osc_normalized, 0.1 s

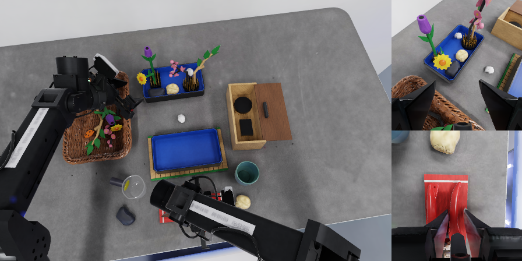R 195 -33 17, -2 -22 -97, -100 3 1, 22. L 528 127 135, 42 -57 -70, -81 -59 0, 69. Camera 161 0 743, 36 -5 -93, -13 -99 0

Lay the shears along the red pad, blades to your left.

[-0.004, 0.001, 0.001, 0.000, 0.000, 0.000, 0.36, 0.000, 0.000, 0.000, 0.000, 0.000, 0.000, -0.59]
